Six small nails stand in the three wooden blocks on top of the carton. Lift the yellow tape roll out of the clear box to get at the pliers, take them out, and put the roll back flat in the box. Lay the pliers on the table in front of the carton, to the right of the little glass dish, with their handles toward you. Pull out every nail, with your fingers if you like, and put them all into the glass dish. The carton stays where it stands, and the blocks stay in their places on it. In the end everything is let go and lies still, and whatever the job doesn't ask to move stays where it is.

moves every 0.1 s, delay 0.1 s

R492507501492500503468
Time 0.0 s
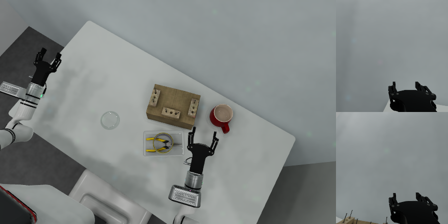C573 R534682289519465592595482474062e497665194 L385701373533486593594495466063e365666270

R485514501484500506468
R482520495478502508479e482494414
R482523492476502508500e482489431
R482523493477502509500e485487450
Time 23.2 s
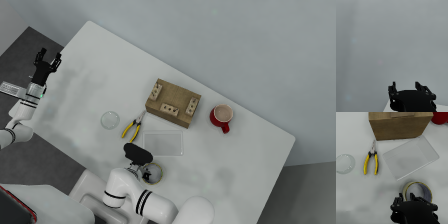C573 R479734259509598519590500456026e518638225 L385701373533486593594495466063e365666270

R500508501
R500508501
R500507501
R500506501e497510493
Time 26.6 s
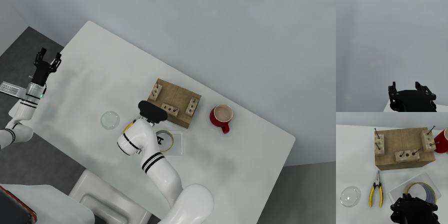C573 R490726290509598519590500455006e514632234 L385701373533486593594495466063e365666270

R498520499
R497515499
R498512500
R498511500
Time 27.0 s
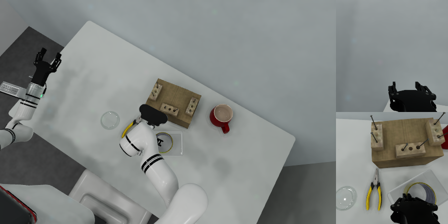C573 R490731290509598519590500455006e512635234 L385701373533486593594495466063e365666270

R498510499
R498508499
R498508499
R499508500
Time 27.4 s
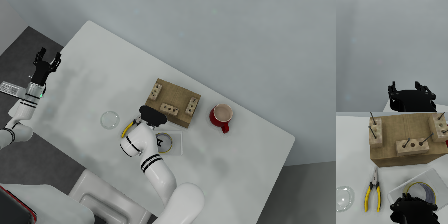C573 R490735290509598519589500455006e511637234 L385701373533486593594495466063e365666270

R498508499
R499505499
R498502499
hold
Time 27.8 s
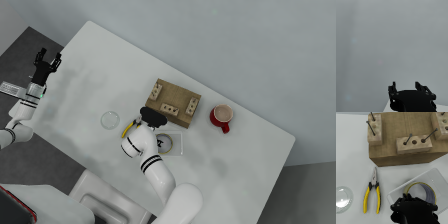C573 R489737290509598519590500455006e510638234 L385701373533486593594495466063e365666270

hold
R499499500500500500540
R499497500500500500540
R499484501501501499536
R500471502502502499516
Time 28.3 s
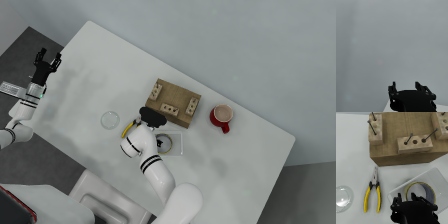C573 R488733290510598519589500455047e511636234 L385701373533486593594495466063e365666270

R497473506
R495481508502501498500
R484489516503501498500
R476495523503501499500
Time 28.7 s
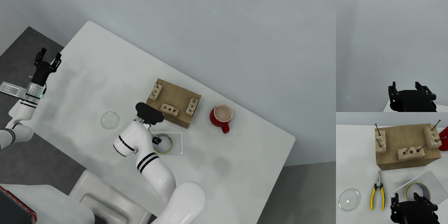C573 R485726295512597523588500452050e508633238 L385701373533486593594495466063e365666270

R477498519
R479499516501500499500
R480500517502500499500
R480500516502500499500
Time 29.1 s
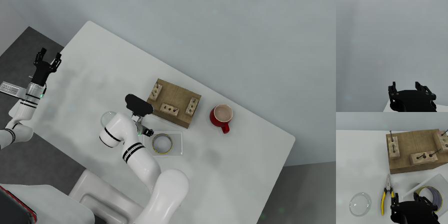C573 R477725302514596525588500452050e500633243 L385701373533486593594495466063e365666270

R484500513
R487499510
R489500507501500500500
R492500506
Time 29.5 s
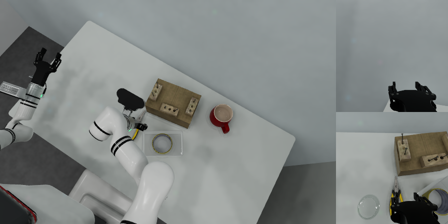C573 R473725306515595526587500451050e494633246 L385701373533486593594495466063e365666270

R493500505
R493500505
R492500505501500500500
R492500505
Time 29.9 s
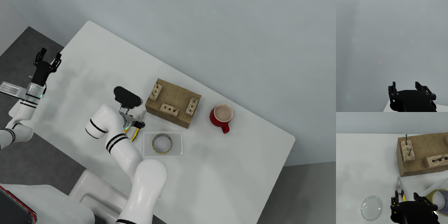C573 R470725308515595527587500451050e491632248 L385701373533486593594495466063e365666270

R494500504e493493505
R497500502e496493504
R500498502
R502499501
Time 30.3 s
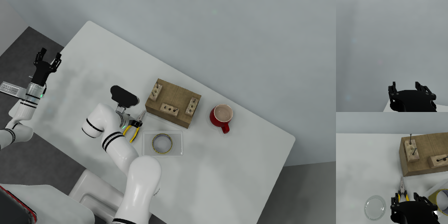C573 R469725309515595527587500451050e490632248 L385701373533486593594495466063e365666270

hold
hold
R501511501
R501523501
R498528498
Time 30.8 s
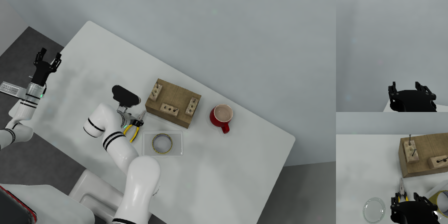C573 R470729310515595527587500451050e489633248 L385701373533486593594495466063e365666270

R496524498
R497519499
R497515499
R497512498
